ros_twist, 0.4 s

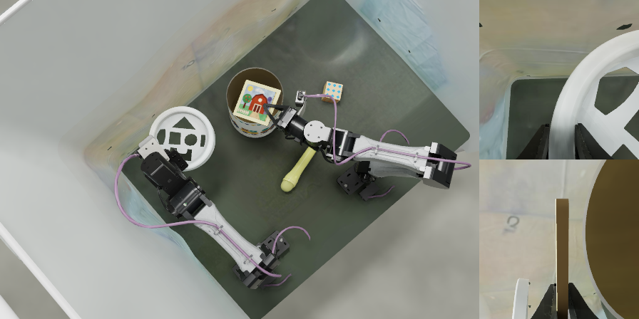R 342 -65 283, 95 24 -21, -18 -14 -97, 4. L 425 262 327, 67 1 -75, 1 -100 -1, 16. Camera 182 172 1480, 8 -7 -99, -64 -77 0

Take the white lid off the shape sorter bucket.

right_twist: {linear: {x: 0.022, y: -0.030, z: -0.011}, angular: {x: 0.01, y: 0.03, z: -0.09}}
right_gripper: {position: 0.000}
left_twist: {linear: {x: 0.000, y: -0.001, z: 0.000}, angular: {x: 0.00, y: 0.01, z: 0.00}}
left_gripper: {position: 0.000}
